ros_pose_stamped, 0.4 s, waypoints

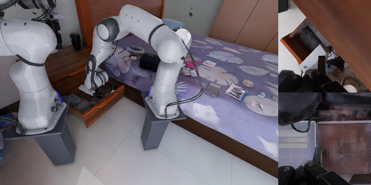R 368 110 69, 1 2 -100, 65 76 2, 77. L 463 313 486, -34 -8 -94, 94 0 -34, 66. Camera -524 7 895, 73 -24 -64, -22 -97 12
right_pose: {position: {x: 0.3676, y: 0.1101, z: 0.0691}, orientation: {x: 0.345, y: 0.939, z: 0.009, w: 0.002}}
right_gripper: {position: 0.0768}
left_pose: {position: {x: 0.4635, y: 0.3130, z: 0.4861}, orientation: {x: -0.691, y: -0.701, z: 0.152, w: 0.095}}
left_gripper: {position: 0.0658}

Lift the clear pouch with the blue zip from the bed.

right_pose: {position: {x: 0.3684, y: 0.0957, z: 0.2567}, orientation: {x: 0.347, y: 0.938, z: 0.001, w: -0.002}}
right_gripper: {position: 0.0771}
left_pose: {position: {x: 0.4635, y: 0.3129, z: 0.4861}, orientation: {x: -0.691, y: -0.701, z: 0.153, w: 0.095}}
left_gripper: {position: 0.0661}
